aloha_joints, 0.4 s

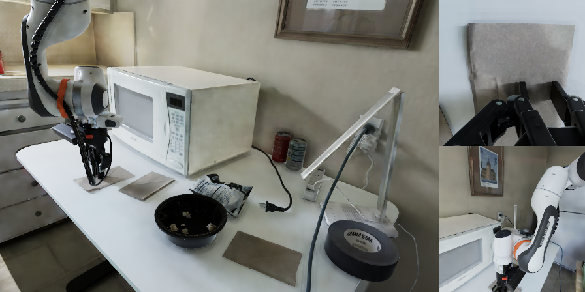R joints 18 31 15 -129 -24 157 51, 421 305 14, -1 -3 -100, -3 100 -3, 32. Camera 60 -517 471, 71 60 -37, 67 -74 8
[0.310, 0.537, 0.266, -2.253, -0.426, 2.734, 0.893, 0.36]

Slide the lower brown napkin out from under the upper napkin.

[0.340, 0.566, 0.275, -2.221, -0.416, 2.722, 0.919, 0.36]
